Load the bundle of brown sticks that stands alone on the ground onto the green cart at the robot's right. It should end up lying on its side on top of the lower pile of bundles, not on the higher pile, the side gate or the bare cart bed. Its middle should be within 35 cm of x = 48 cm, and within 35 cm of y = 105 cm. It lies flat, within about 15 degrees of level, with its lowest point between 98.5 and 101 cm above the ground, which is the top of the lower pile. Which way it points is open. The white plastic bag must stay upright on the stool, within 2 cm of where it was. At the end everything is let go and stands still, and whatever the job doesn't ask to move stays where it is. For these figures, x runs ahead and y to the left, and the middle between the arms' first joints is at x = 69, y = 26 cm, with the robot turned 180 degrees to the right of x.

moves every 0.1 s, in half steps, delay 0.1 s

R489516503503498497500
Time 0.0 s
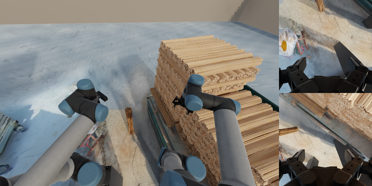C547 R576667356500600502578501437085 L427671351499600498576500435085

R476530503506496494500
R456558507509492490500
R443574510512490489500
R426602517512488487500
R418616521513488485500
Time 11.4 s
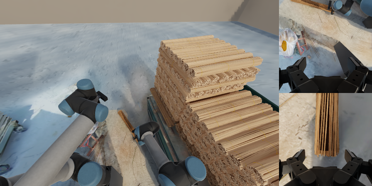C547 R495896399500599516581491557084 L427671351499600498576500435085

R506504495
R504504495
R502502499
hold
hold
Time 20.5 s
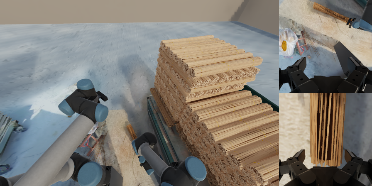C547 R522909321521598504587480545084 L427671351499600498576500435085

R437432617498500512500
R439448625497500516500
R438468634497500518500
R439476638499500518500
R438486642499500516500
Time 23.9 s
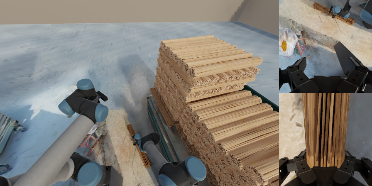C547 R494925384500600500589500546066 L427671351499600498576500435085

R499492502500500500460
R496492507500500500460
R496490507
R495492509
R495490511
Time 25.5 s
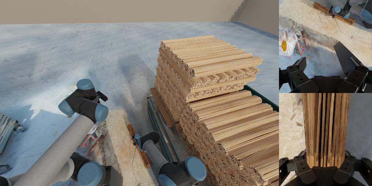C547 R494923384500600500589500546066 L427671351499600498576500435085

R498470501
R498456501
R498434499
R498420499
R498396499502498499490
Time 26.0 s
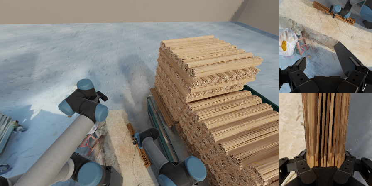C547 R494914384500600500589500546066 L427671351499600498576500435085

R499384498
R499372498503496497490
R498374499501496496490
R499372498501494496490
R501374498501494496490
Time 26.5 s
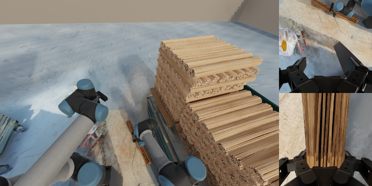C547 R494887384502600501588498547066 L427671351499600498576500435085

R501374498503494497490
R500374500503494497490
R502382499502494499490
R502390501501494498490
R502414499
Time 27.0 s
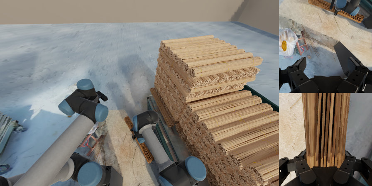C547 R494859384504600503586495551066 L427671351499600498576500435085

R502428499501496498490
R502452499
R502466499
R501484498
R501494496
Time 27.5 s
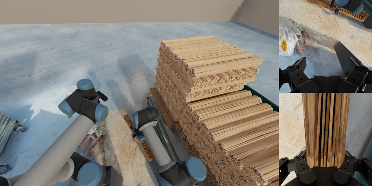C547 R495846385505600504585494553066 L427671351499600498576500435085

hold
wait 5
R502478499500498500490
R504454499
R506416500500496500490
R508396502499496502490
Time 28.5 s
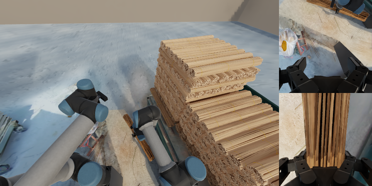C547 R495840384505600503584494554066 L427671351499600498576500435085

R511368504499494502490
R514356502499494502490
R516344501500492500490
R519344500498492501490
R521344500499492502490
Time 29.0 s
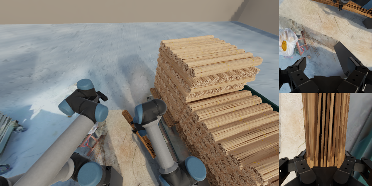C547 R498810384504600503581495558066 L427671351499600498576500435085

R523346501499494502490
R523346501499492502490
R523346501499492502490
R523344499499490502490
R524344497500492500490
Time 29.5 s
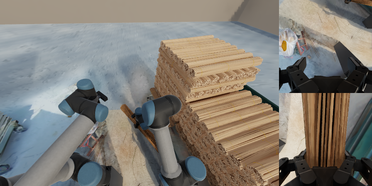C547 R503774383503600502577496564066 L427671351499600498576500435085

R526346496500490500490
R527348494500492500490
R530348490499492502490
R531348488499494502490
R532346485499494502490
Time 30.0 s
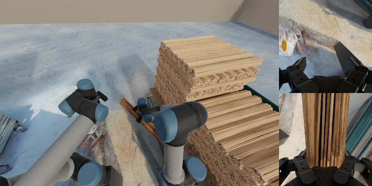C547 R508739381502600502572497569066 L427671351499600498576500435085

R532346483500494500490
R534348477499496502490
R535348475
R541350469499498504490
R544352465
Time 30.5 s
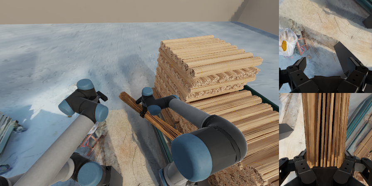C547 R516705374502600501569498572066 L427671351499600498576500435085

R553358458497498503490
R558362455497500503490
R572370451496500505490
R582374450
R598390446499496504490
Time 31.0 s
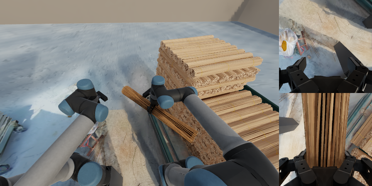C547 R530675363499600498569502573066 L427671351499600498576500435085

R609402445499492504490
R622424443499488504490
R630436446501486502490
R639456449501482502490
R644468452501478502490
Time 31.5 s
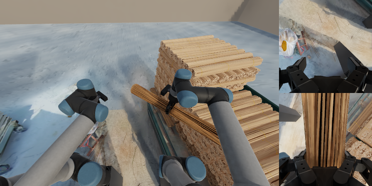C547 R559655348497600497561505579066 L427671351499600498576500435085

R651482458499476502490
R651490465498474499490
R656494475496474501490
R656496481496474501490
R658494488497476503490
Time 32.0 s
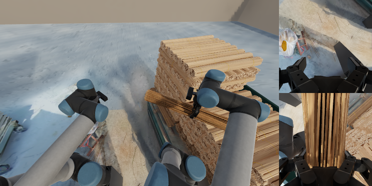C547 R590652341497600495545506589066 L427671351499600498576500435085

R658494490497476503490
R659492492497478503490
R662494491498480501490
R662494491500482500490
R662494489500482500490
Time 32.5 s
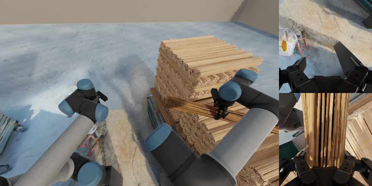C547 R625652338496600492528509596066 L427671351499600498576500435085

R663494487502478499490
R663496485504474499490
R663502481509466499490
R661506478508462500490
R661518474509460499490
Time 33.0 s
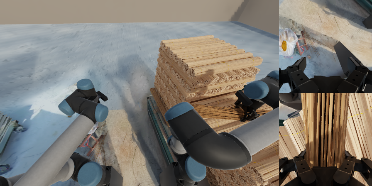C547 R661652334498600494507506600067 L427671351499600498576500435085

R658526475509462499490
R641542476509468499490
R627550480506474500490
R593562484502486499490
R570566490502492499490
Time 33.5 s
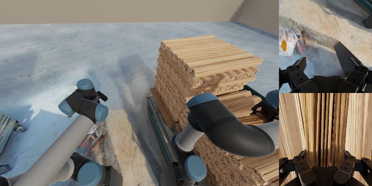C547 R694661329499600500480500598067 L427671351499600498576500435085

R539562495
R524556497
R511544497
R507536498
R507524498
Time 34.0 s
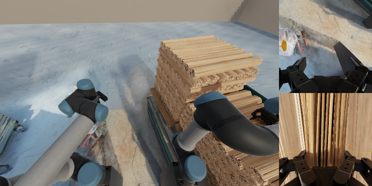C547 R698672328500600501479499598067 L427671351499600498576500435085

R504518499
R504512499
R504508499
R504504499
R504504499
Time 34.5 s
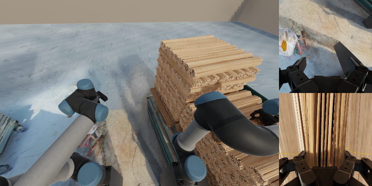C547 R698674328500600501479499598067 L427671351499600498576500435085

R504504499
R504504499
R504502499
hold
R502500501500502500518
R502498501500502500518
R502496501500500500518
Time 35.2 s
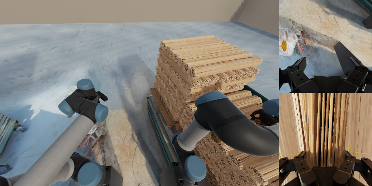C547 R699675328499600501479499598069 L427671351499600498576500435085

R500496500500500500513
R498480499
R498460499
R498424499
R498402499
